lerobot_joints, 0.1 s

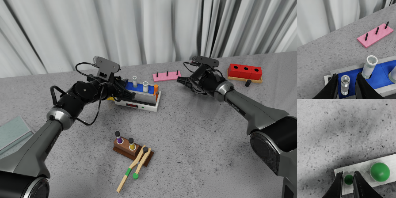R joints 15 120 -97 -30 50 59, 511 -220 25, 51 -27 -82, -47 -88 0, 10. L joints -19 109 -86 -46 23 51, 508 73 111, 70 -51 -50, -58 -81 1, 20. Camera 8 50 657, 60 -8 -80, -14 -99 0
{"right_j1.pos": 15.0, "right_j2.pos": 120.2, "right_j3.pos": -97.3, "right_j4.pos": -29.8, "right_j5.pos": 50.0, "right_j6.pos": 58.5, "right_grip.pos": 10, "left_j1.pos": -19.1, "left_j2.pos": 109.0, "left_j3.pos": -85.8, "left_j4.pos": -46.1, "left_j5.pos": 22.8, "left_j6.pos": 50.8, "left_grip.pos": 20}

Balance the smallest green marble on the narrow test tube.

{"right_j1.pos": 15.4, "right_j2.pos": 118.8, "right_j3.pos": -100.9, "right_j4.pos": -28.0, "right_j5.pos": 54.3, "right_j6.pos": 55.6, "right_grip.pos": 5, "left_j1.pos": -19.0, "left_j2.pos": 108.7, "left_j3.pos": -85.6, "left_j4.pos": -46.2, "left_j5.pos": 22.2, "left_j6.pos": 50.8, "left_grip.pos": 20}
